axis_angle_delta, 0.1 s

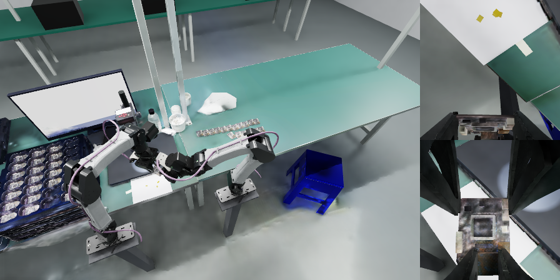R 159 11 175, 54 60 -59, 75 -66 0, 14. L 187 47 185, -12 -12 -99, 76 -65 -1, 36. Camera -377 -16 1021, 58 -23 -78, -37 -93 0

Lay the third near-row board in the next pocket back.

right position: 0.0 0.0 0.0; gripper: 0.9
left rotation: 0.13 -0.48 -0.87 0.1; gripper: 3.1
